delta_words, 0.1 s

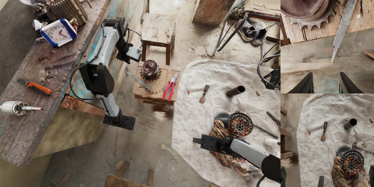R 483 476 184, 13 87 47, 97 -2 -23, 98. L -133 623 417, 14 99 -4, -38 2 -93, 31. Camera 786, -10 95 31, 99 11 0

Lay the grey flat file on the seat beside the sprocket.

R right 0 L right 1 up 4 near 1 tipnear 1 ccw 2 tipright 1 open 1
